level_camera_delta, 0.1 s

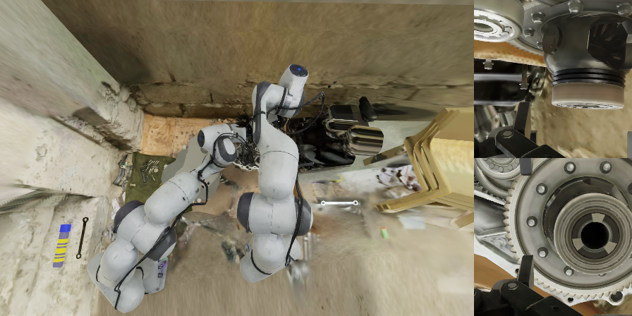R 168 936 459, -13 99 -7, -46 0 89, 88. L 112 948 429, 76 53 39, -46 1 89, 88. Camera 1236, 0 96 27, 100 0 0

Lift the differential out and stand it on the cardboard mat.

R496529499500500500501 L523519514500500500499
